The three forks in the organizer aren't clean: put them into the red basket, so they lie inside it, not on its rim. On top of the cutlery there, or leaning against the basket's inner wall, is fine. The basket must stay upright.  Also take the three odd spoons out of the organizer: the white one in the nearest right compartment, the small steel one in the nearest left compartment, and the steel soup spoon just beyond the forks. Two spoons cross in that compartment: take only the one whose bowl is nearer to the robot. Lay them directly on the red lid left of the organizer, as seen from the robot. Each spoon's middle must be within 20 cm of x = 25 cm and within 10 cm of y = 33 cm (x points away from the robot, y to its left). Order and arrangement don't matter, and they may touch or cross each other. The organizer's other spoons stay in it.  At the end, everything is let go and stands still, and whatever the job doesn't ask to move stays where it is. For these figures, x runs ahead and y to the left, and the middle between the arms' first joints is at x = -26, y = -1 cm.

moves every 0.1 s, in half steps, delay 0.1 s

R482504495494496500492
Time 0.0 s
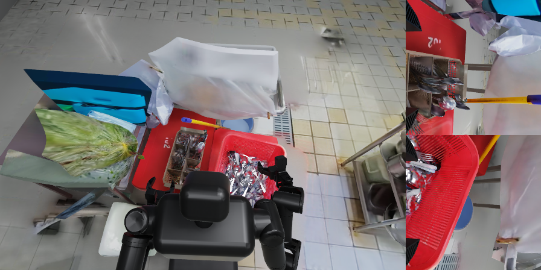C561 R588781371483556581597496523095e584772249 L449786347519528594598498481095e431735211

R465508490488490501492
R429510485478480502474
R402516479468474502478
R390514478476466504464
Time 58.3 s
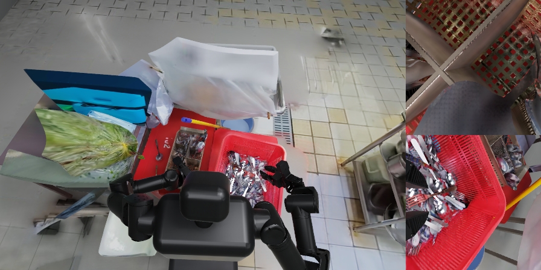C561 R584786356455567559579500561031e603755238 L480843354506600502583494555032e403759314

L500496500500502502471e499488514
L500498500500502502476
L500500500500500500479
L500500500500500500479
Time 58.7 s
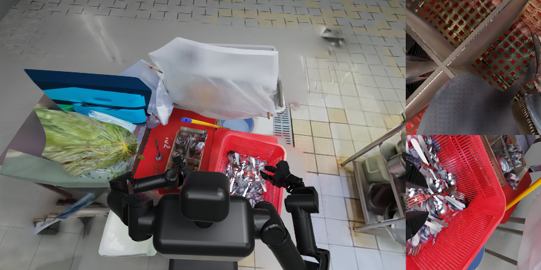C561 R584786356455567559579500561031e603755238 L480842354506600502583494555022e403757316

L500500500500500500479
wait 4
L502498500498498500490
L504498502496496498490
L506492504494490494490
L508486505491486493490
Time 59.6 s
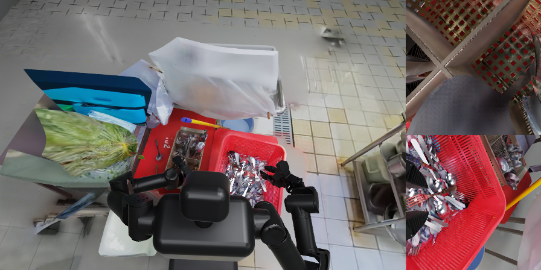C561 R584786356455567559579500561031e603755238 L480841354507600499581495558019e402757317

L508468503485490489482e489480515
L506452504481496483485e481470517
L505436508493498486487
L503428510503494492487
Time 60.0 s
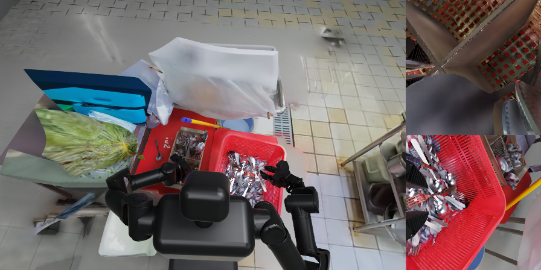C561 R584786356455567559579500561031e603755238 L481835354515598489578495563014e400754318

L504420506509492491487
L502416506513492491490
L502416504516496495490
L500416502518500499490e476466506
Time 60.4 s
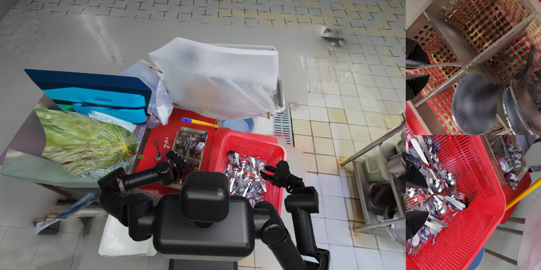C561 R584786356455567559579500561031e603755238 L481819354520598496574487566014e394749316

L500434500516502501490e483466511
L500454500512504503490
L500480498506502502490
L500494500
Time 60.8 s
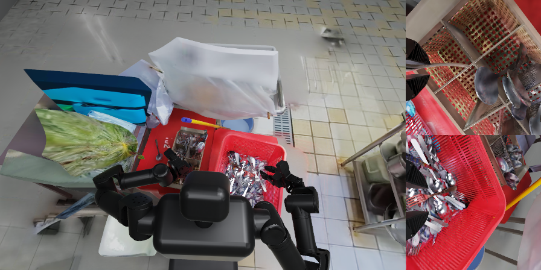C561 R584786356455567559579500561031e603755238 L481808354520598506575481564014e391745317

hold
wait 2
L491502491508508501490
L481504483514516503490
L447506482519518507490
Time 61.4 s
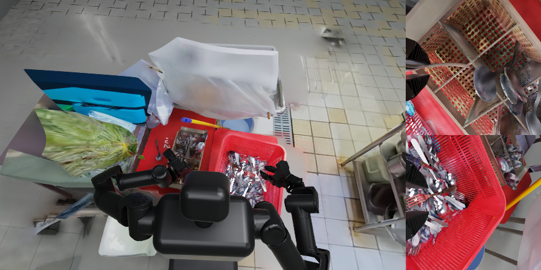C561 R584786356455567559579500561031e603755238 L479807354519598510577478560014e389742315

L417504492525518508490
L396504501521510509490
L390502506517504509490
L384502500526506522490
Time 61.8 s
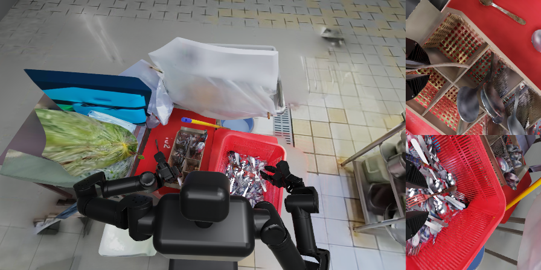C561 R584786356455567559579500561031e603755238 L462808354516596524583474549014e378731303

L385506486532508534490
L394520469530510534490
L396528469529508536490
L400548481514504533490
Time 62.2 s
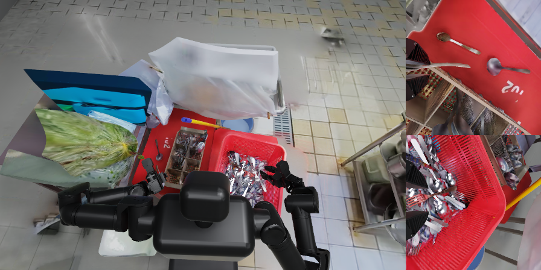C561 R584786356455567559579500561031e603755238 L436809353494586551592485536014e371720290

L405566493502502530490
L407572516504502530490
L415580524502502528490
L431578543502502522490
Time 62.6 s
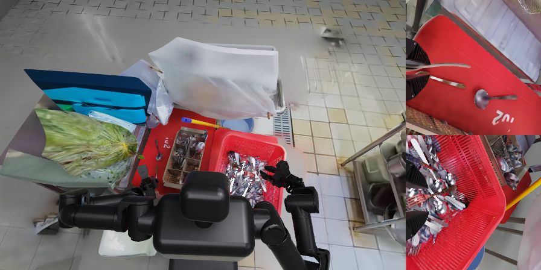C561 R584786356455567559579500561031e603755238 L417823355477581554594503535014e372723290

L444570560501500518490
L463556575501500510490
L480546584e522548523
L490536555e519542511
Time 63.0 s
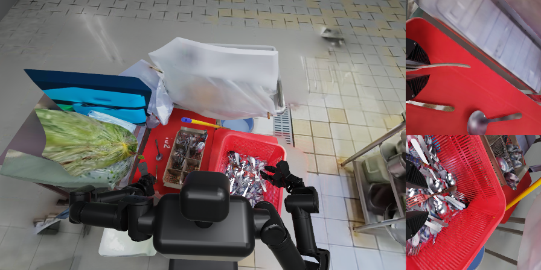C561 R584786356455567559579500561031e603755238 L409835367472580554594511534014e375731294

L495536516
L500532498
L500520502
L500512500
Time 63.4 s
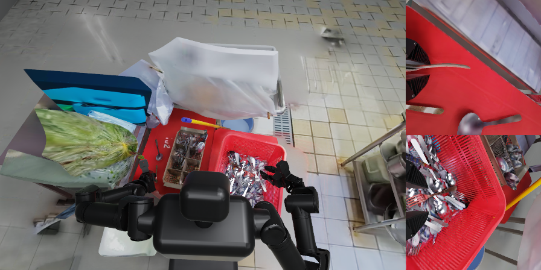C561 R584786356455567559579500561031e603755238 L408841372471579554593510534014e377736296

L500508496
L500506496500500500538
L500506496500500500538
L502504498500500500531
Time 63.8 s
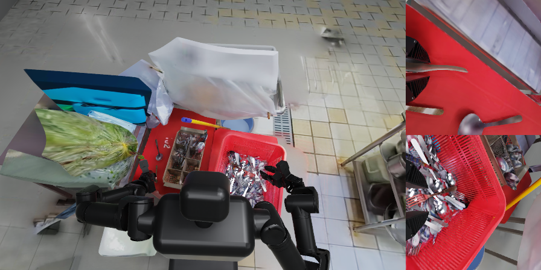C561 R584786356455567559579500561031e603755238 L408842371471579554593511534036e378737296

L502500502500500500514
hold
hold
hold
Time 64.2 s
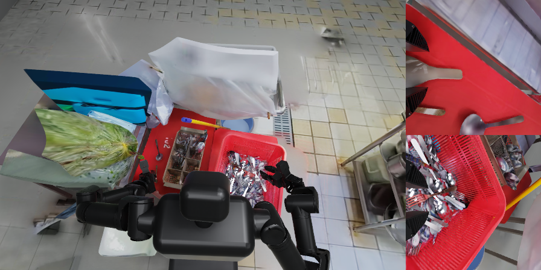C561 R584786356455567559579500561031e603755238 L408842371471579554593510534049e378737296

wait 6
L502490494
L503480488
L506460476
L509446463
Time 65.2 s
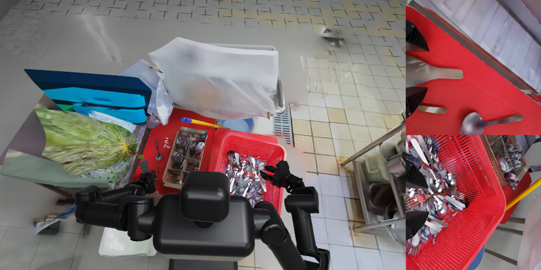C561 R584786356455567559579500561031e603755238 L409839369471579554593511534049e377735294

L513432453506510496500
L512426445509518491500
L508424437509522491500
L510422437511526489500
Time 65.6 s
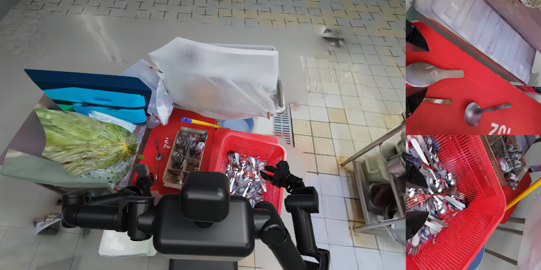C561 R584786356455567559579500561031e603755238 L411825361479577560596506527049e372722288

L505442452507520491500
L500464464504510496500
L505482484502506496500
L501496492
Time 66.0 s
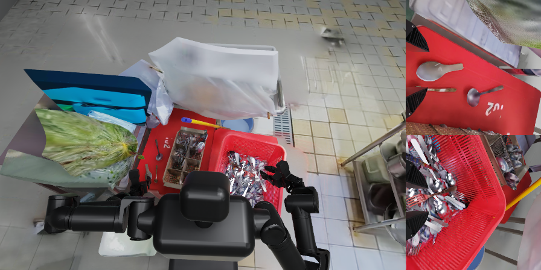C561 R584786356455567559579500561031e603755238 L412814353490574567599500515049e369707282

hold
hold
hold
hold
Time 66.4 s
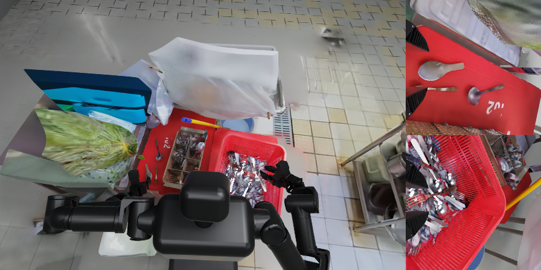C561 R584786356455567559579500561031e603755238 L412814352491574566599499514049e369706282

hold
hold
hold
hold
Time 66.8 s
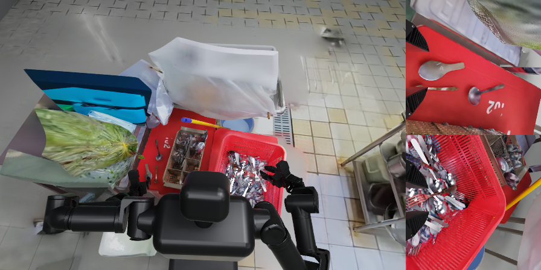C561 R584786356455567559579500561031e603755238 L412814352491574566599499514049e369706282

hold
hold
hold
hold
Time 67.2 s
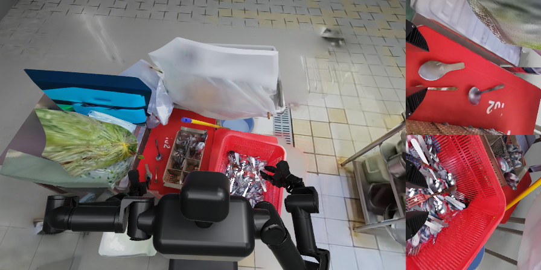C561 R584786356455567559579500561031e603755238 L412814352491574566599499514049e369706282

hold
hold
hold
hold
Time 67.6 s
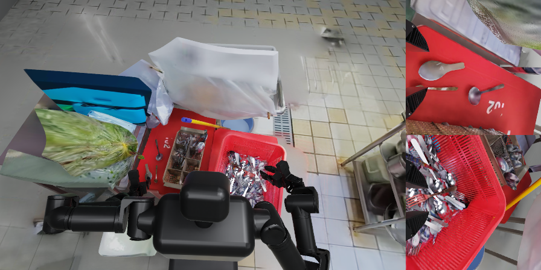C561 R584786356455567559579500561031e603755238 L412814352491574566599499514049e369706282

done
